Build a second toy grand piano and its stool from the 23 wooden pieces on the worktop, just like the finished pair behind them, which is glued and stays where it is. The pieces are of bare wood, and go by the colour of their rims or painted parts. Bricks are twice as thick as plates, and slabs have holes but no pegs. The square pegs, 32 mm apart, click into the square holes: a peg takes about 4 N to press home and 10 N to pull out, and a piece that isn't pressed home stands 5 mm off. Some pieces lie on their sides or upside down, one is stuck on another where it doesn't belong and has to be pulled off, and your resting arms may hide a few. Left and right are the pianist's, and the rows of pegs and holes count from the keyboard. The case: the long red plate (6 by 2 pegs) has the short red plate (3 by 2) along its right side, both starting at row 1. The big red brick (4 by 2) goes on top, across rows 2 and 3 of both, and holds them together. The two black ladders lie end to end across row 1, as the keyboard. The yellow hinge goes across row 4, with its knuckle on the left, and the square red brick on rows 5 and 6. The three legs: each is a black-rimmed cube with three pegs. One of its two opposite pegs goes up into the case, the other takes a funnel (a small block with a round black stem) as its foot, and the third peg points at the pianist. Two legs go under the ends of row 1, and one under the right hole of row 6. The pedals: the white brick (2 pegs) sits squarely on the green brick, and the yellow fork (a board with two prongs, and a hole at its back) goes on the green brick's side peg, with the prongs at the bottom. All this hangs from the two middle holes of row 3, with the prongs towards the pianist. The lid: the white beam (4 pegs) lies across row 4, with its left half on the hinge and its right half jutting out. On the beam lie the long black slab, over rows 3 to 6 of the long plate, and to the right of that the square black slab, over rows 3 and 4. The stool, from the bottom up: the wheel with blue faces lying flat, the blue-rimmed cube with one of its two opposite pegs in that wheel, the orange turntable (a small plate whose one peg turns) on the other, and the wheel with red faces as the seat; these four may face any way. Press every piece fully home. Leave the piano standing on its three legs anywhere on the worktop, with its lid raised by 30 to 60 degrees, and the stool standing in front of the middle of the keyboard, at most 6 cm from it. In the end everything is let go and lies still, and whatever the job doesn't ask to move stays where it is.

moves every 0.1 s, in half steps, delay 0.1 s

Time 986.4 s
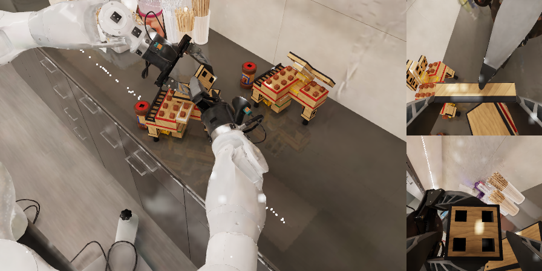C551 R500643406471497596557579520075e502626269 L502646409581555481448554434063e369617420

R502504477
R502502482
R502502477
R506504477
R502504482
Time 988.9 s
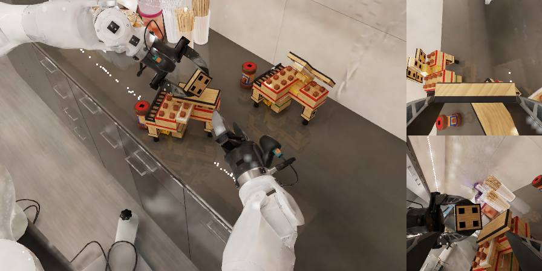C551 R513644378470497595557580521075e498623248 L498648410574567500441566454063e371610420

R544498441 L489506496526502511490
R544498441e488506474 L487506493530504513490
R534498459e491508482 L494502494522504510490
R519498483 L491504495522502510490
R505498498 L488506498531502513490e520476492
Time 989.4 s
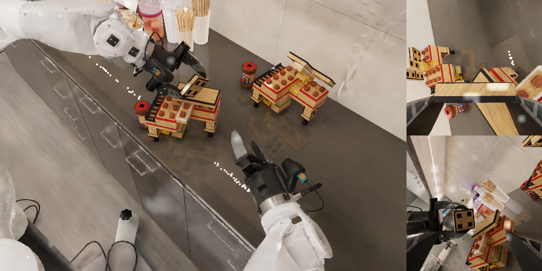C551 R522644365471497596557580520075e495623242 L496649410568572514433569470063e374604418

L485508495534506518490
R502498501 L487506493532506518490
L488504498533504516490
L487508495534504518490
L484508497533504520490
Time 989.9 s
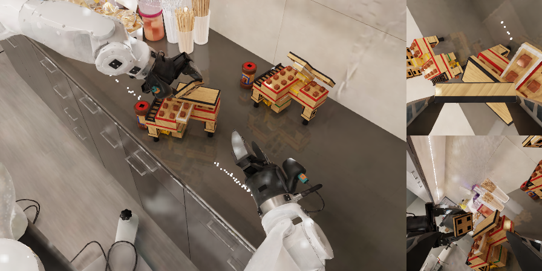C551 R522644365471497596557580520075e495623242 L492650410559574532424564491063e379596416

L486506497531504519490
L486506497531504519490
L486508497533504522490
L488508498533504522490
L487506500531504521490e542472464
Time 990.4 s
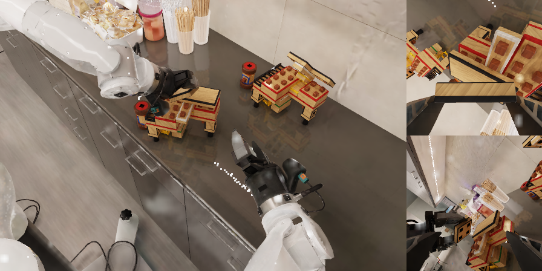C551 R522643365471497596557580520075e495623242 L488652409545571554412546513063e390585407

L487508500531502521490e544474460
L490508499531502521490
L492508499530502523490
L491508501530502523490
L491510501530502523490e551472429
